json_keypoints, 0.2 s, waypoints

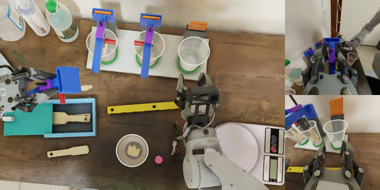R 443 -100 88, 95 24 -19, 22 -96 -15, 50. L 345 204 270, 31 -93 17, -95 -31 1, 19. Camera 227 -1 1007, 16 2 -99, 14 -99 0
{"right": {"points": [329.2, -128.6, 110.1, 435.8, -65.8, 93.0, 451.0, -133.3, 82.4]}, "left": {"points": [307.5, 316.6, 249.1, 326.0, 198.2, 269.8, 363.4, 210.6, 269.6]}}

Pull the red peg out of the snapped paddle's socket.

{"right": {"points": [301.4, -143.0, 144.7, 399.4, -74.5, 120.5, 412.4, -113.3, 103.7]}, "left": {"points": [306.9, 316.5, 249.5, 334.9, 201.1, 269.8, 353.9, 207.4, 269.7]}}
